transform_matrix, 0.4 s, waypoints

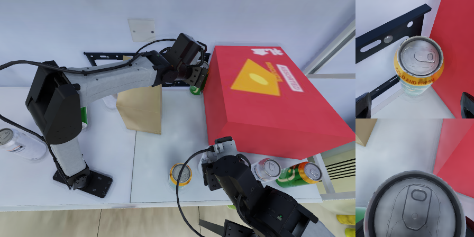R 178 -93 155, 58 36 -73, 55 -83 3, 66. L 469 61 179, 71 -25 -66, -27 -96 7, 85. Camera 7 0 693, 44 9 -89, 32 -95 6
right matrix: 0.598 0.554 0.579 0.178 0.424 -0.832 0.359 -0.093 0.680 0.031 -0.732 0.155; gripper: 0.066
left matrix: 0.651 -0.270 0.709 0.469 -0.128 -0.960 -0.248 0.061 0.748 0.070 -0.660 0.179; gripper: 0.085

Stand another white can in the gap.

right matrix: 0.559 0.544 0.626 0.189 0.362 -0.839 0.406 -0.082 0.746 -0.001 -0.666 0.183; gripper: 0.026
left matrix: 0.645 -0.260 0.718 0.465 -0.120 -0.963 -0.241 0.062 0.754 0.069 -0.653 0.185
